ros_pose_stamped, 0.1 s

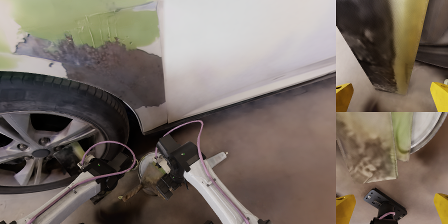R 177 -110 206, 5 4 -100, 68 -73 1, 94. L 213 218 152, 34 56 -76, 77 -63 -12, 94. Camera -43 -56 872, 65 -4 -76, -2 -100 3
right_pose: {position: {x: 0.1768, y: -0.1096, z: 0.2063}, orientation: {x: -0.929, y: -0.368, z: -0.032, w: 0.009}}
right_gripper: {position: 0.0944}
left_pose: {position: {x: 0.2129, y: 0.2183, z: 0.1524}, orientation: {x: -0.856, y: -0.382, z: -0.287, w: 0.196}}
left_gripper: {position: 0.0944}

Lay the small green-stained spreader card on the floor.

right_pose: {position: {x: 0.1705, y: -0.1020, z: 0.1975}, orientation: {x: -0.923, y: -0.384, z: -0.016, w: 0.001}}
left_pose: {position: {x: 0.2139, y: 0.2276, z: 0.1520}, orientation: {x: -0.839, y: -0.396, z: -0.303, w: 0.218}}
